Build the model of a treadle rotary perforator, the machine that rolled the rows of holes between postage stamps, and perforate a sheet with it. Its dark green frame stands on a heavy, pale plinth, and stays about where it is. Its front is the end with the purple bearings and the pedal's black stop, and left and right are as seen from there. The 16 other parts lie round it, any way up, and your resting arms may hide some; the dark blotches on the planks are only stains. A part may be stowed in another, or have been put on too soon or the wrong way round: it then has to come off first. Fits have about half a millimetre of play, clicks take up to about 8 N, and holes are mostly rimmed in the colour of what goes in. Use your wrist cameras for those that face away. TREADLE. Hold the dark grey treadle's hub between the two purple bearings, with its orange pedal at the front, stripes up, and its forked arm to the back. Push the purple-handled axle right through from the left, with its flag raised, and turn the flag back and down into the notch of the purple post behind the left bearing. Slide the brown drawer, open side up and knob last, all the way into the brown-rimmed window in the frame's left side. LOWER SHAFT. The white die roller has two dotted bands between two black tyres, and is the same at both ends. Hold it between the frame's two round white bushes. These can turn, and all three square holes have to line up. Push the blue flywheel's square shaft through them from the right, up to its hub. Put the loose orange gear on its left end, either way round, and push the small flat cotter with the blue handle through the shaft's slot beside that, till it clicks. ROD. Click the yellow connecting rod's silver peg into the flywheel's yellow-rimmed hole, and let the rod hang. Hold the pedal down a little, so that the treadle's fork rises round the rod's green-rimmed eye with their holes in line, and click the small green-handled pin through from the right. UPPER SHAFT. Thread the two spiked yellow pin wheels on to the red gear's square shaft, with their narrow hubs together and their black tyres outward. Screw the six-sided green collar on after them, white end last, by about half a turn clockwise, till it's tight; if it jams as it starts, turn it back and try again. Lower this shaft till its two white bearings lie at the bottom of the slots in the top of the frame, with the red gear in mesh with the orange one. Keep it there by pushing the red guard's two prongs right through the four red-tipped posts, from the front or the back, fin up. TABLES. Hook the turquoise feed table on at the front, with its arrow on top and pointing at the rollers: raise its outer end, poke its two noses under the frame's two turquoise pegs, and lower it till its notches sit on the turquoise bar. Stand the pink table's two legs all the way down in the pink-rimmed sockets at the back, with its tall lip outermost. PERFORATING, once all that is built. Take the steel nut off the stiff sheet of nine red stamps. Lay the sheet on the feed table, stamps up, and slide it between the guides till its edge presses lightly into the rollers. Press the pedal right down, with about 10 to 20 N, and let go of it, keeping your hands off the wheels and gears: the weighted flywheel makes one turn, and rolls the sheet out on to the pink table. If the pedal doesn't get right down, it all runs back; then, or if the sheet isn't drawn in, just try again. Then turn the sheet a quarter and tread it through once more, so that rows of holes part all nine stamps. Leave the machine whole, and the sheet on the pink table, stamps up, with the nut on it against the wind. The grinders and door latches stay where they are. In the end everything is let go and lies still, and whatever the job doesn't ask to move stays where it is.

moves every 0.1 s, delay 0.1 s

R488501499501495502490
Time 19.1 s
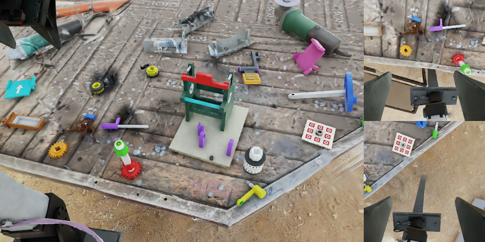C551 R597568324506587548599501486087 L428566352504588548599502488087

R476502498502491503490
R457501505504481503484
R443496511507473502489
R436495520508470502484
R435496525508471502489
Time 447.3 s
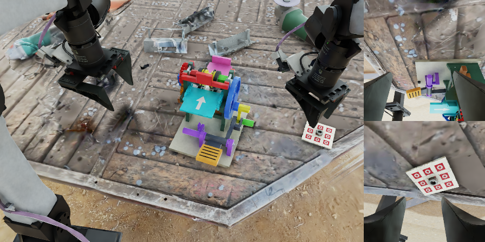C551 R574632344496600498583505555049 L453608356498600500538501592085

R508507507504502497500
R504502509505502499500
R503497508505502499500
R502495509505502500500
R502494508505502500500
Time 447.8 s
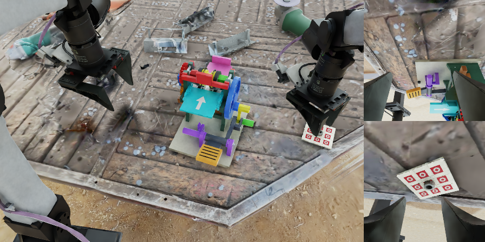C551 R577636343500600495583503556049 L453608356498600500538501592085

R502494509505502500500
R502494508504502500500
R501493509505502500500
R501493508504502501500
R501493507504502501500
R501493506503501500500
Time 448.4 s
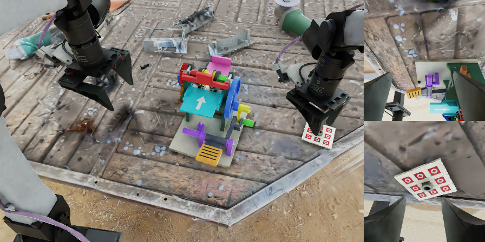C551 R577637344500600497583502555049 L453608356498600500538501592085

R499493505503501500500
R498493505
R498494505
R498494504
R499495503
R499496502
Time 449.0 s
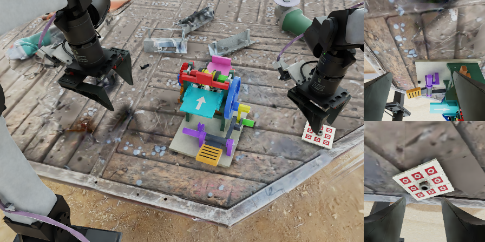C551 R577636345500600498584501554049 L453608356498600500538501592085

R499496501
R499497501
R500498500
hold
hold
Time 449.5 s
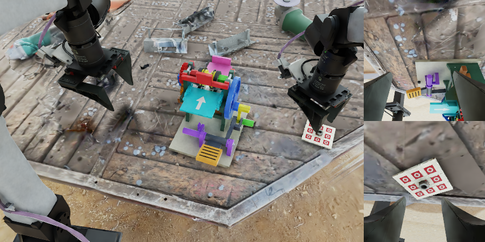C551 R577635345500600499584500554049 L453608356498600500538501592085

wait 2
R500504500
R500508500
R500515499500502500500
R500522495498504500500
R501523489495504500500
R501522487494503500500
